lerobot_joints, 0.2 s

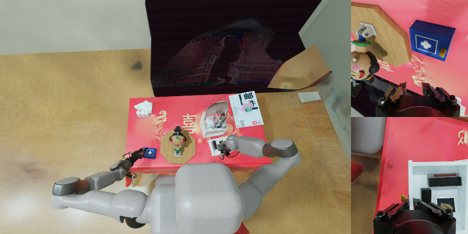R joints 17 36 -104 90 17 -20 -31, 352 -331 60, 0 0 -100, 99 17 0, 7. L joints 13 -15 84 -98 80 25 -12, 388 274 151, 68 -48 -56, 21 85 -48, 31. Camera 37 33 1491, 41 0 -91, -3 -100 -2
{"right_j1.pos": 17.4, "right_j2.pos": 36.3, "right_j3.pos": -104.2, "right_j4.pos": 90.0, "right_j5.pos": 17.2, "right_j6.pos": -20.1, "right_j7.pos": -31.1, "right_grip.pos": 9, "left_j1.pos": 13.0, "left_j2.pos": -15.3, "left_j3.pos": 83.8, "left_j4.pos": -98.0, "left_j5.pos": 79.7, "left_j6.pos": 24.6, "left_j7.pos": -12.2, "left_grip.pos": 35}

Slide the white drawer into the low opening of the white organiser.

{"right_j1.pos": 16.9, "right_j2.pos": 37.6, "right_j3.pos": -103.1, "right_j4.pos": 89.4, "right_j5.pos": 18.7, "right_j6.pos": -21.3, "right_j7.pos": -31.1, "right_grip.pos": 0, "left_j1.pos": 13.0, "left_j2.pos": -15.3, "left_j3.pos": 83.8, "left_j4.pos": -98.0, "left_j5.pos": 79.7, "left_j6.pos": 24.6, "left_j7.pos": -12.2, "left_grip.pos": 35}
